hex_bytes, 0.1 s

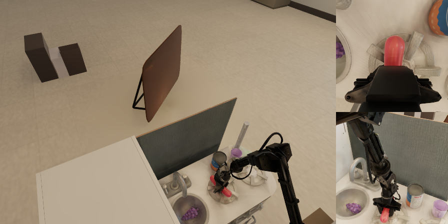R 228 862 391, 1 100 -3, 76 1 65, 22. Camera 891, 0 71 71, 100 0 0

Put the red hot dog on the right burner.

7F57F87678097EE804FFF
